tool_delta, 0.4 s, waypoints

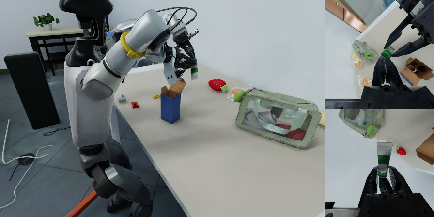R 107 220 695, 82 41 40, -57 55 61, 24. L 114 194 722, 44 62 -65, -86 50 -11, 0. Camera 483, 0 50 86, 100 0 0

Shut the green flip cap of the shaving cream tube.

R499500500500500500497 L498500500500499500500
